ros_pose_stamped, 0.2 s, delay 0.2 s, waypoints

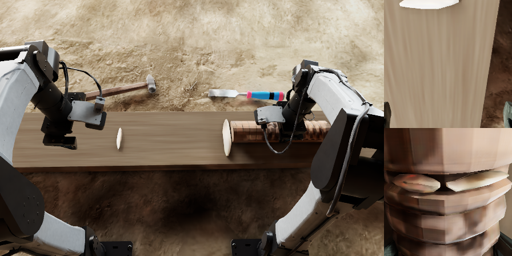R 342 -311 383, 0 -1 -100, 100 0 0, 72. L 298 282 468, 1 -2 -100, -100 -1 -1, 96. Camera 2 1 1015, 48 -4 -88, -2 -100 4
right_pose: {position: {x: 0.3422, y: -0.3107, z: 0.3826}, orientation: {x: 0.706, y: 0.709, z: -0.002, w: 0.004}}
right_gripper: {position: 0.0717}
left_pose: {position: {x: 0.2978, y: 0.2818, z: 0.4679}, orientation: {x: 0.709, y: -0.705, z: 0.013, w: 0.005}}
left_gripper: {position: 0.0962}

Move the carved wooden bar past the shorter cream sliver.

right_pose: {position: {x: 0.3422, y: -0.3107, z: 0.3846}, orientation: {x: 0.706, y: 0.708, z: -0.008, w: 0.004}}
right_gripper: {position: 0.0961}
left_pose: {position: {x: 0.2979, y: 0.2828, z: 0.4671}, orientation: {x: 0.709, y: -0.705, z: 0.014, w: 0.003}}
left_gripper: {position: 0.0964}
